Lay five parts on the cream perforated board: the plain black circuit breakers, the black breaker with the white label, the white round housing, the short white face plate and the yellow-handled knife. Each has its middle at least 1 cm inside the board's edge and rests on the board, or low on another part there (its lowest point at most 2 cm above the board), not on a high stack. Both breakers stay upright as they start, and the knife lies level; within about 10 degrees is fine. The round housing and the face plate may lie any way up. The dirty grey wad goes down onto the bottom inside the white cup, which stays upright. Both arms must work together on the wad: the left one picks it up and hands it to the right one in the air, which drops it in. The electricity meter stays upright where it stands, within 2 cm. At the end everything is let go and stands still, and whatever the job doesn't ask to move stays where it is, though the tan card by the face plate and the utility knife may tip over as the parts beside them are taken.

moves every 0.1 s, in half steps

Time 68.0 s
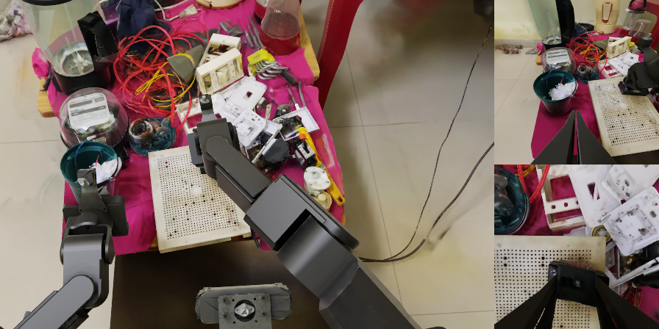C556 R480759431496592540598496520043e533708355 L433725388494541591600500506002e383720294

R502506496
R501504497
R501504497
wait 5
R498500501500500500521
R500500500500500500521
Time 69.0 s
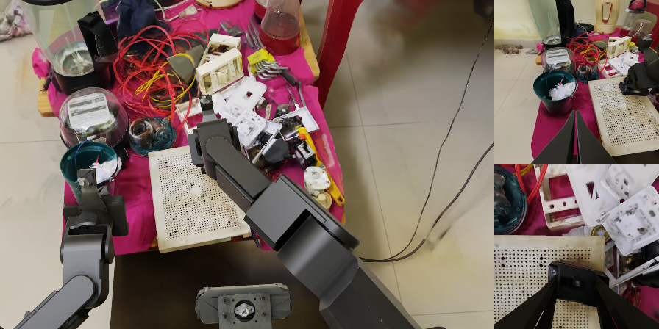C556 R481759431496592540598495520051e533708355 L433725388494541591600500506002e383720294

R499500498498500501519
hold
hold
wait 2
R501486497
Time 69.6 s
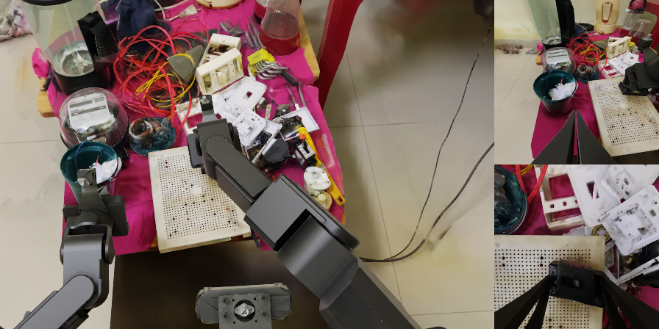C556 R481759430496592539598496519062e534708355 L433725388494541591600500506002e383720294

R501472494
R512428497503488501500
R521392496506476501500
R577414493511470505500
